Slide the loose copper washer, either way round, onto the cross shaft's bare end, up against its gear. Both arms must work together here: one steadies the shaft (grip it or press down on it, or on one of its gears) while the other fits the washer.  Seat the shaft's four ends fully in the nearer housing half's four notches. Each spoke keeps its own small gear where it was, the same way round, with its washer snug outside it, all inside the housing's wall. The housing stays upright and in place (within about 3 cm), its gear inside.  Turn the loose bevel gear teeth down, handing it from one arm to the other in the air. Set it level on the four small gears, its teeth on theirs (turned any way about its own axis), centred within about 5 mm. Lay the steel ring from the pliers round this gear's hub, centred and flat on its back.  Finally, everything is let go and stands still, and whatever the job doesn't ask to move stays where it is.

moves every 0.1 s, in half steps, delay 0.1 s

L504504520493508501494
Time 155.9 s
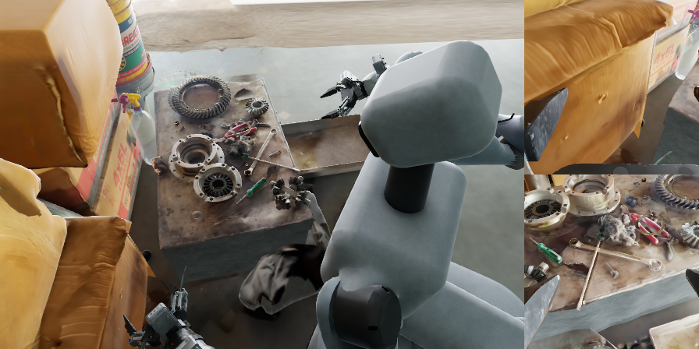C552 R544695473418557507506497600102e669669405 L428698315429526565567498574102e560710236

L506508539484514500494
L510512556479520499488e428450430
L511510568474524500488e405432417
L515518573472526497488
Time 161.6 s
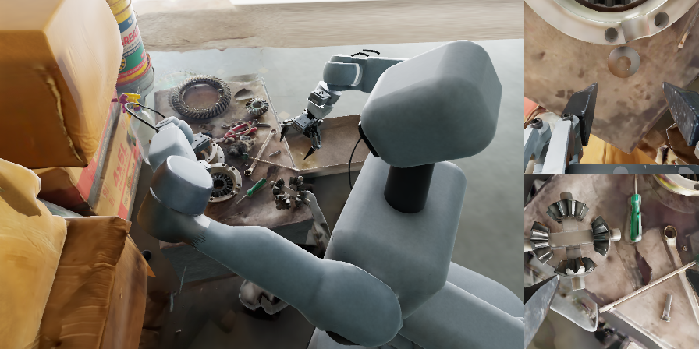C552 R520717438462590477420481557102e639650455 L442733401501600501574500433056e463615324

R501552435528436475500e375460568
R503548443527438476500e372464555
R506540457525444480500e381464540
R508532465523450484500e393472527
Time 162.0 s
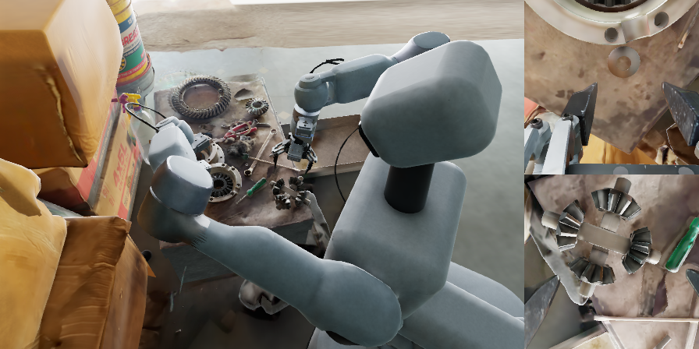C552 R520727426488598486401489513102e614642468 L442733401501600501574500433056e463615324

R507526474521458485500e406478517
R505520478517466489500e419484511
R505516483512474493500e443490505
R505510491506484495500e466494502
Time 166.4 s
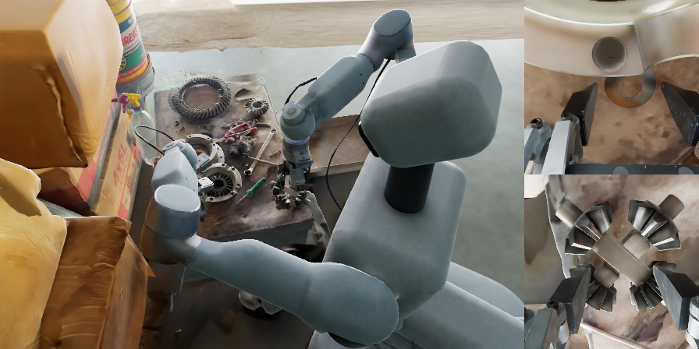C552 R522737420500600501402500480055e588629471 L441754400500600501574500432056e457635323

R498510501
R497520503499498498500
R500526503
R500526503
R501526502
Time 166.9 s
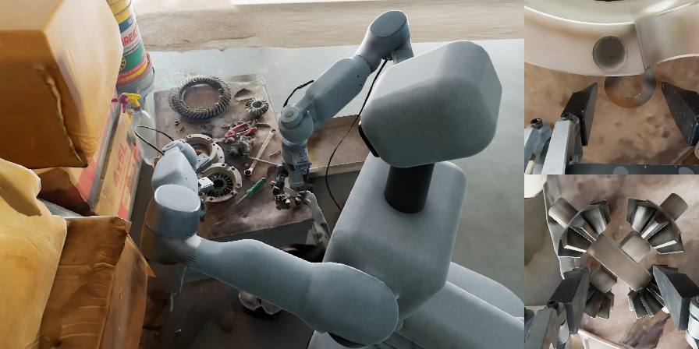C552 R521741420501600500402500479055e586629471 L441754400501600501574500433056e457635323

R501526502
R501526502
R501526502
R501520502
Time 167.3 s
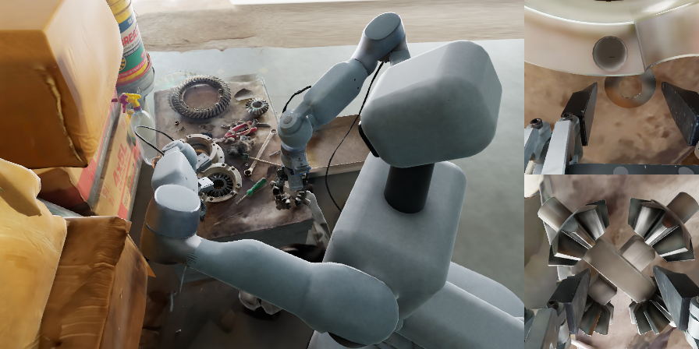C552 R521746420501600500402501479055e584631471 L441754400501600501574500433056e457635323

R503516500
R501508502500500500460 L500504500498502501494
R501504502500500500460 L500504500498502501494
R500502500500500500460 L499504498498502501488e497508497
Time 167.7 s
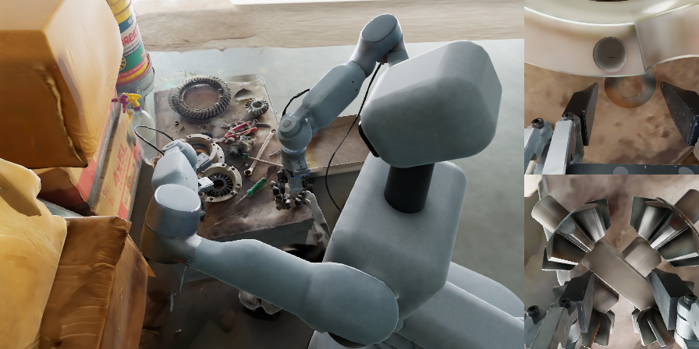C552 R521748421501600500402501479044e583632471 L441754400501600500574500433053e457635323

R500502500500500500460 L499504498500500500488e496508495
R500502500500500500460 L499504498500500500488
L499504498500500500488
L499504498498500501488
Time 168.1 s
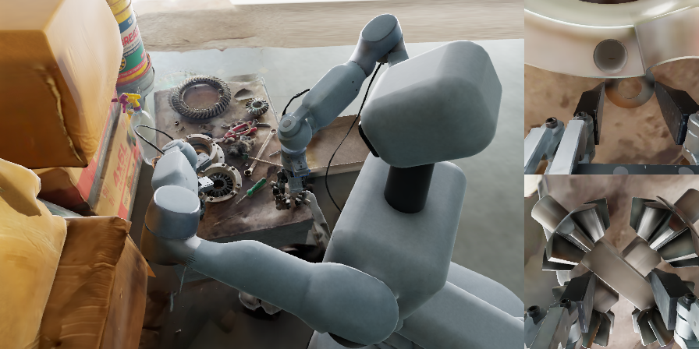C552 R521748420501600500402501479044e583632471 L441754400501600500574500433043e457636323

L499504498500500503494
L499504498500502500494
R500492500 L500494497500502500494
R500482500 L499484496498500501504
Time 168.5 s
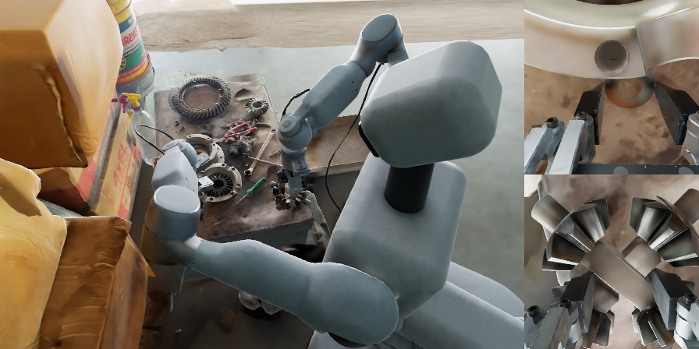C552 R521748421501600500402501479044e583632471 L441754401501600500574500432043e457635322

R500474500501502502490 L499476498506498501500
R494468499500504503490 L497468503511496501500
R492468499500504503490 L498468501516496500500
R490468500501504504490 L505468506518496501500
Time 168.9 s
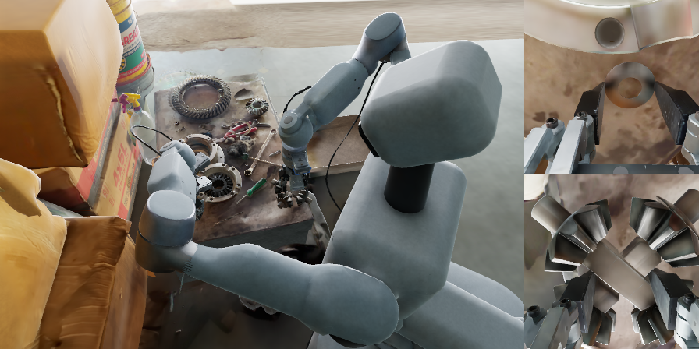C552 R523745421502600500402502481044e585631471 L441751400500600505575504434043e455634317

R489466499501504504490 L505468503518496501500
R490466498500504503490 L508468504518496501500
R490466500500504503490 L507468499518494501500
R490466500501506504490 L510470497518496501500
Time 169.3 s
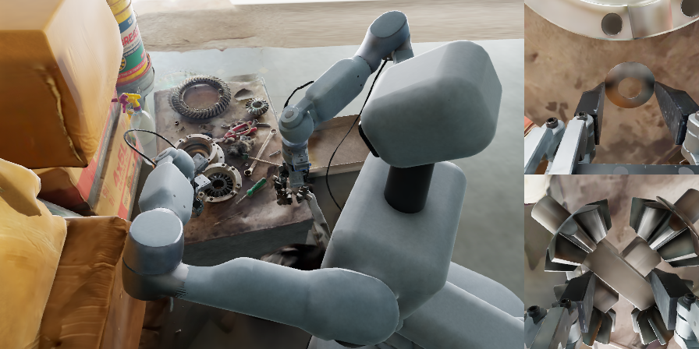C552 R522740421502600500401502484044e587629471 L441746400499598519578513439043e453632306

R490466500501506504490 L513472494520496502500e499480444
R492468499e507480497 L514474491521494501500e500478443
R492468499500504503490e506478495 L513478484518496501500
R491468502501504502490 L515482483518496501500
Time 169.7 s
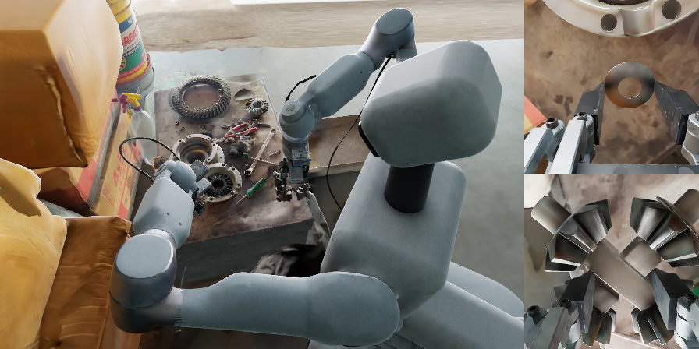C552 R522735421502600499401502488044e589627471 L442741398496594533581522445043e452631293

R493470501503504503490 L518482488517496499500
R492472499 L521486488514498499500e506488459
R492474499500502503490 L517488492511498501500e507480474
R493476501 L510488490510498502500
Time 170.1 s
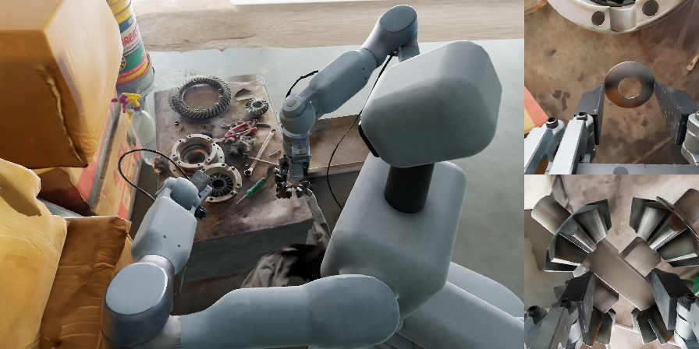C552 R522732420502600500400502491044e590625470 L444739396495590543583528451043e453631282

R490478503501504504490e503476495 L511488494510498500500
R487478503e502472493 L512490493510498500500
R491480502 L512492496508498501500
R494482499501502502490 L513492497507500499500e506484488
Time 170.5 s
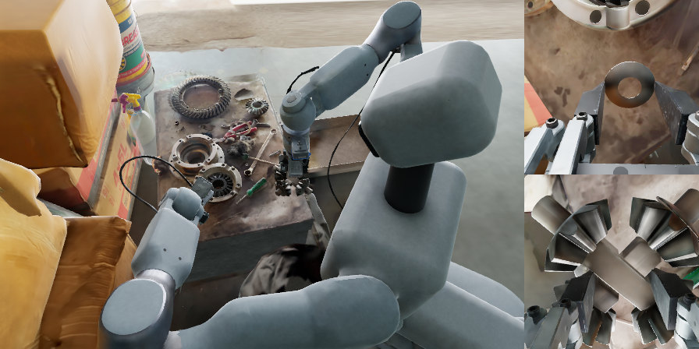C552 R522729421501600500400501493044e591622469 L445738394493587549584532455043e454631276

R494484499 L513490500507500499500e507480492
R493482501 L505490496507498502500
R491480502e502478493 L507490497508498501500
R490480500500502503490e501474492 L510490497508498501500
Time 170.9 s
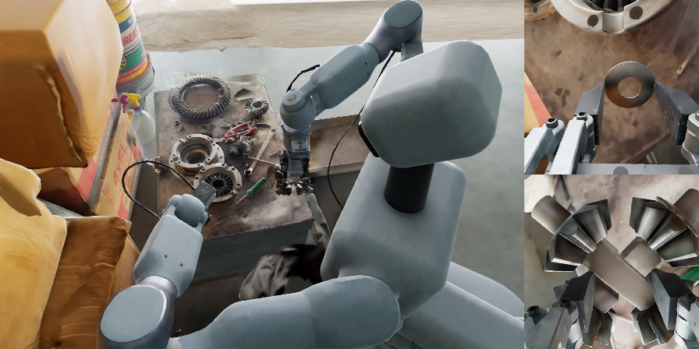C552 R522727421502600500400502494044e591621469 L447737393492584554584534459043e454630273

R491486502 L509494498e503490495
R491486502 L510494500504500499500e503486497
R491484502 L507490499506500501500
R491482502501502502490 L509490498508498501500
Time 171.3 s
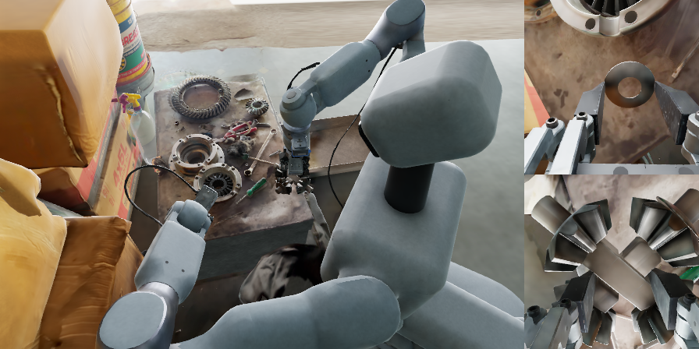C552 R522726420502600499400502495044e591618468 L449736393492582557585536461043e455629271

R491482502e504478492 L510490500508498501500
R490482503501502504490e502474490 L513492500507500499500
R491486505 L508492501
R493490501 L503494500
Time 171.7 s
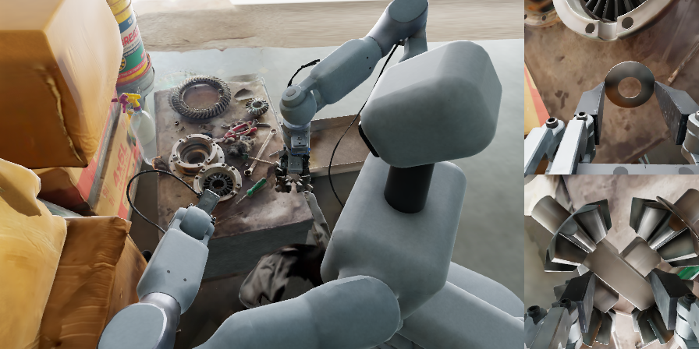C552 R522724421502600499400502497044e591615467 L450735392491579561586537464043e456631267

R494492499 L501494502
R493492501 L500494503
R493492501 L500494503
R493492501 L500496503
R494494499 L500496503
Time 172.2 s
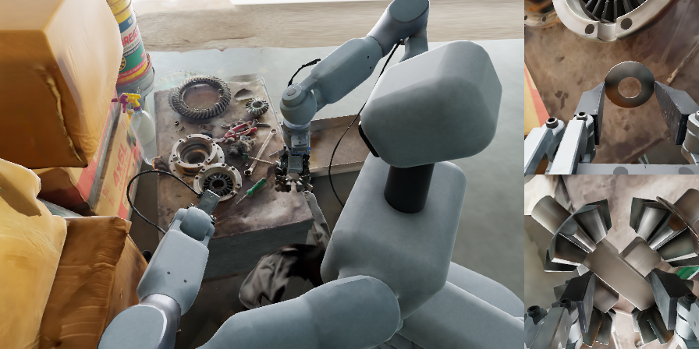C552 R522723421501600500400501497044e591615467 L450735392491579561585538464043e456631267

R497496500
hold
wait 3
R494500502502502499490e492496499
R479502512499508496490e469484494
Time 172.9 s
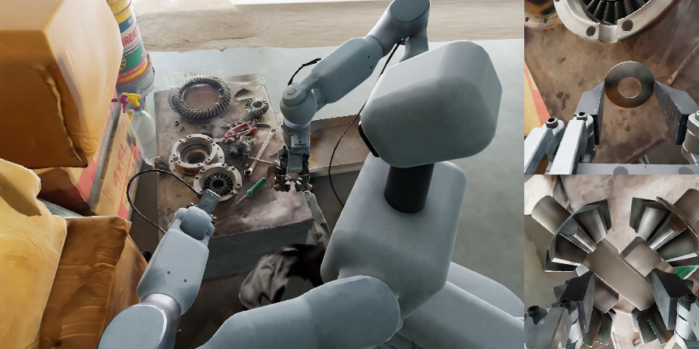C552 R521723421501600500400501497044e590614466 L450734392491578561585538464043e456631267

R455504524499516493490e442472488
R428506538502522490490e415464481
R403506542504526492490e394462470
R382506539503528495490e382464459
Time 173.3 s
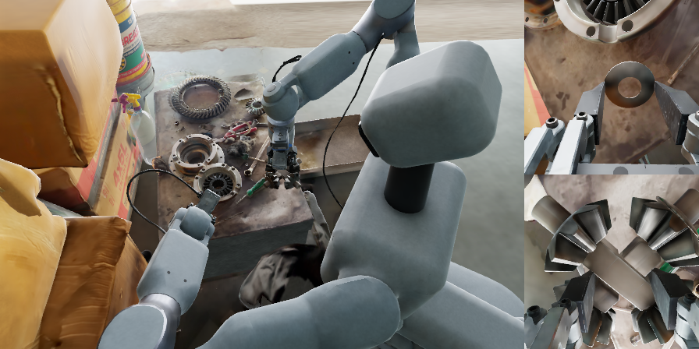C552 R511723424507600499401507508044e577608463 L450734392491578561585538464043e456631267

R363504534504530499490e376468448
R351502523505528503490e374478440
R347500511506526508490e382486433
R354498500505522509490e395496433
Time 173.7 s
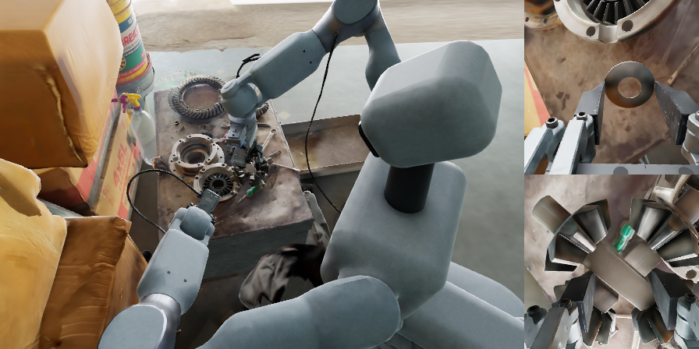C552 R484724427507600499404507527044e553603452 L450734392491578561585538464043e456631267

R370496492503516510490e413502440
R396494492502512509490e435504452
R433494497502508506490e462504469
R471496505501504504490e486502489
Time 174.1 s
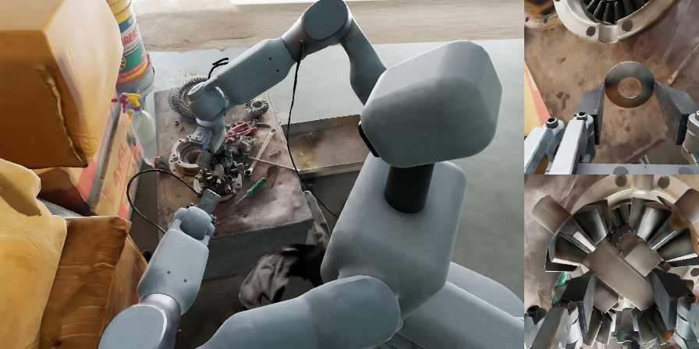C552 R461724423502600500407502537044e537602441 L450734392491578561585538464043e456631267

R492498509
R496498508
R495498507
R495498507
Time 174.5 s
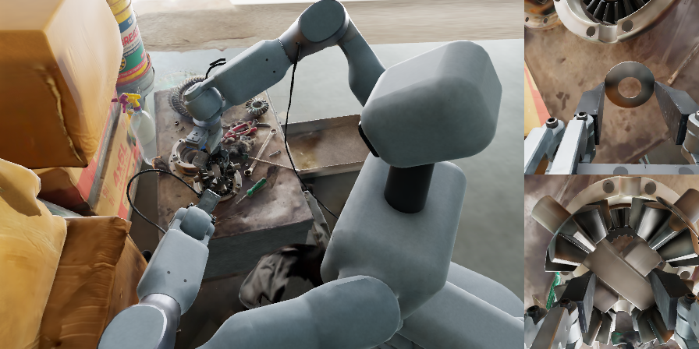C552 R459724423501600500407501537044e535603440 L450734392491578561585538464043e456631267

R495498507
R497498505
R497498503
hold
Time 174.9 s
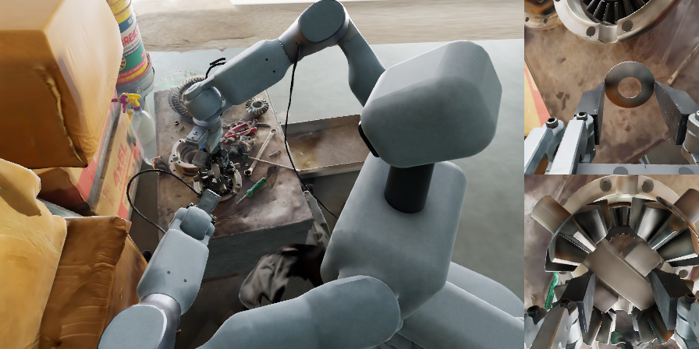C552 R459724424500600500407500538044e535603440 L450734392491578561585538464043e456631266

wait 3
L513494500511496501500
L526486500520492502500
L546490494524492498500
L553484498532492498500
L555484494533490499500
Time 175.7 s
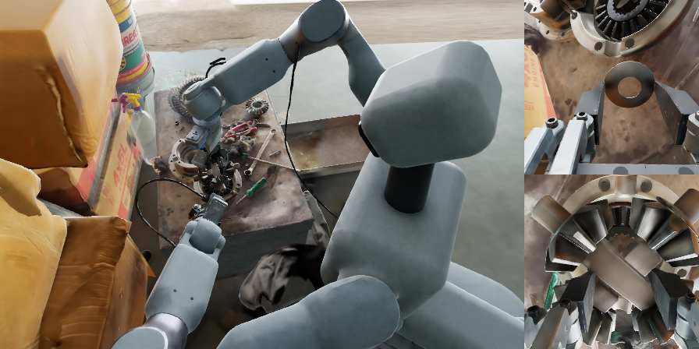C552 R459723424500600500407500538044e535602440 L454730393485567573586545476043e458636259

L556486493532490498500
L557488495532490498500
L552488494532490498500
L550490498530490496500e510560484
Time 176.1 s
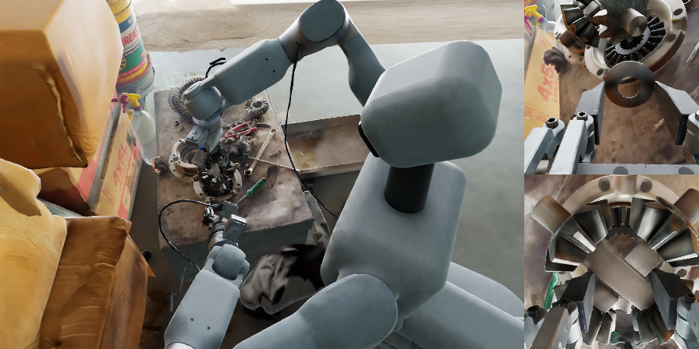C552 R459723424500600500407500538044e535602440 L462725393478546586587550496042e460645252

L540492501532490498500e505564496
L533492509532490498500
L524498514530488499500
L509502521527490499500
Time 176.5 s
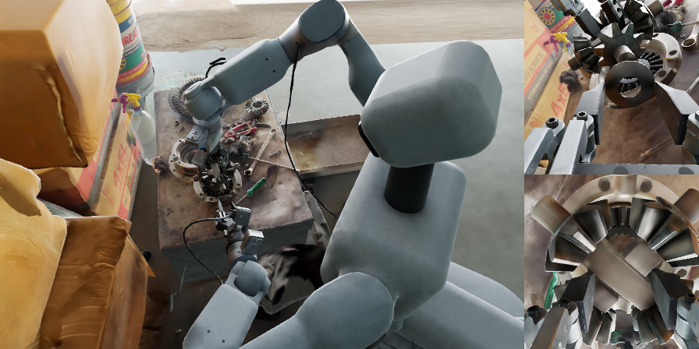C552 R459723424500600500407500538044e535602440 L469721395471523593586549515042e461657253

L499510521520492496500
L491508518516494500500
L494506512511496501500e503536513
L493506508510496500500e505532509
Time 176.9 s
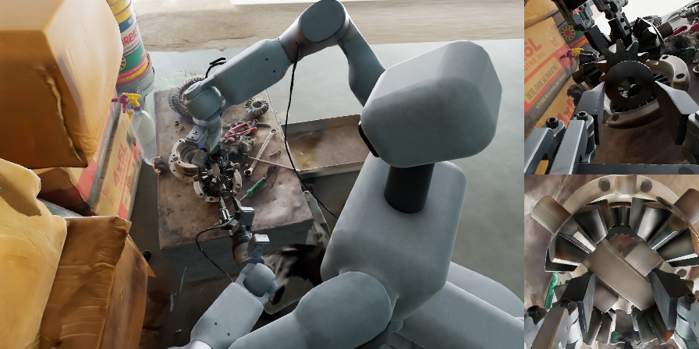C552 R459723424500600500407500538044e535602440 L469721400466509594585545526042e459666260

L495504509510496500500
L494504512508496501500
L494504512510496500500
L495504509507496499500
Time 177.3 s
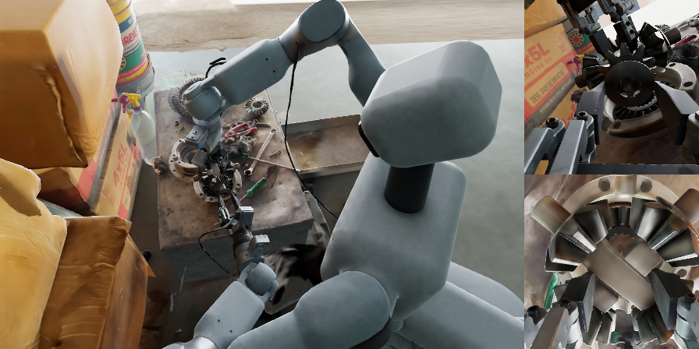C552 R459723424500600500407500538044e535602440 L468720402464502593584543532042e459671263

L497506503
hold
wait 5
L498506504
L496510511
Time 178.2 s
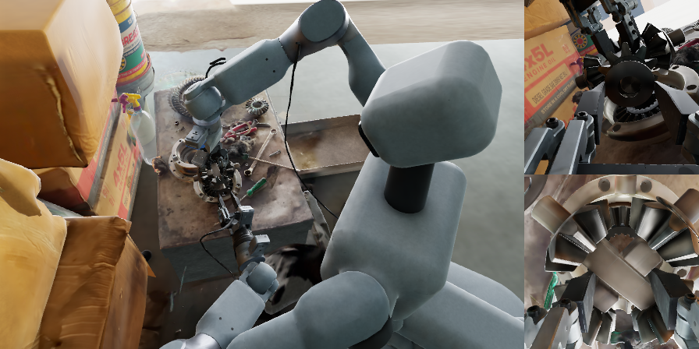C552 R459723424500600500407500538044e535602440 L467721403463500593584543534042e459673265

L496506511
L495502509
L496502508
L498500510
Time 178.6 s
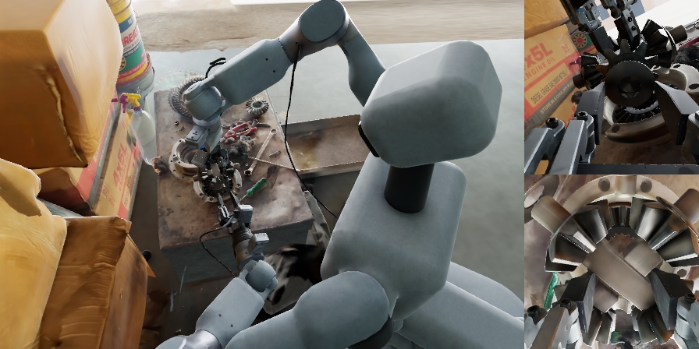C552 R459723424500600500407500538044e535602440 L467722405463500593584543534042e459674266

L496500508
L496500508
L496500508
L498498510
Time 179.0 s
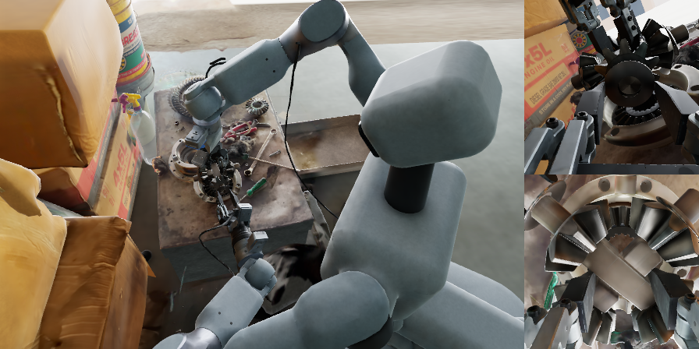C552 R459723424500600500407500538044e535602440 L466722406463500593584543534042e459674268

L494498512
L493500513
L494500512
L494500512
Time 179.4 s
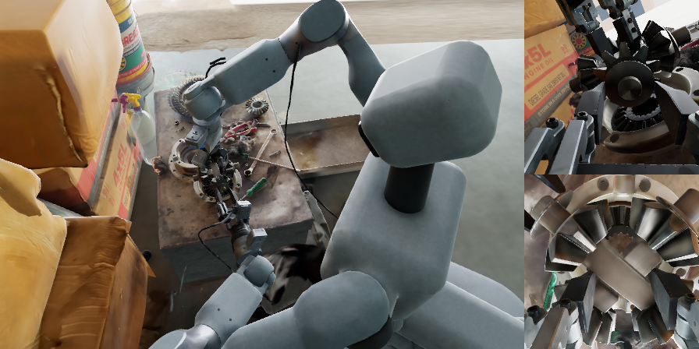C552 R459723424500600500407500538044e535602440 L465722409463500593584542534042e458675269

L493500513
L493500511
L497500505
hold
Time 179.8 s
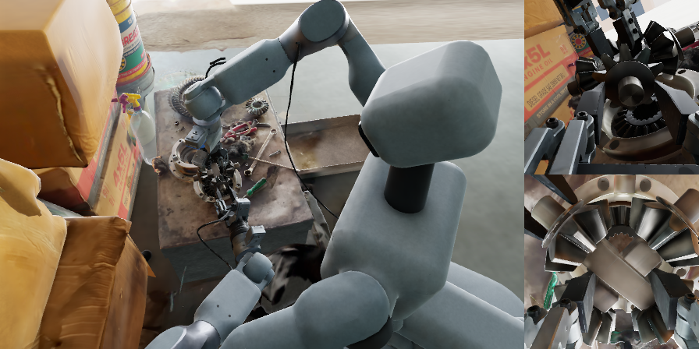C552 R459723424500600500407500538044e535602440 L465722411463500593584542534042e458675271

hold
hold
L498500501500500500519
L498500501500500500519
L498500501500500500514
